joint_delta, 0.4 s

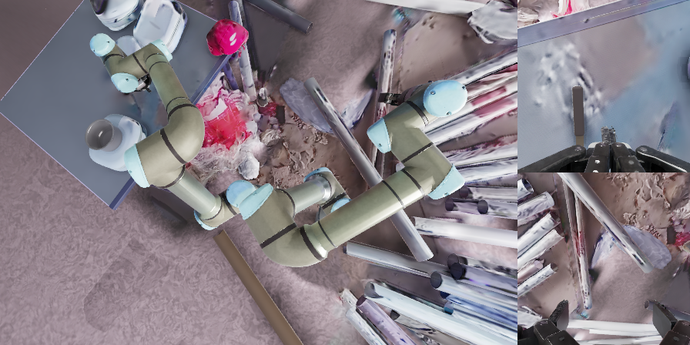R joints 44 -127 109 -95 -71 -40, 371 -282 888, 48 -3 -88, 4 100 -2, 88. L joints 132 -71 82 -106 -90 -7, 389 743 700, 6 6 -100, -76 65 -1, 0. Camera -109 6 1667, 20 15 -97, 20 -97 -11

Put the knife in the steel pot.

L462482566413486443500
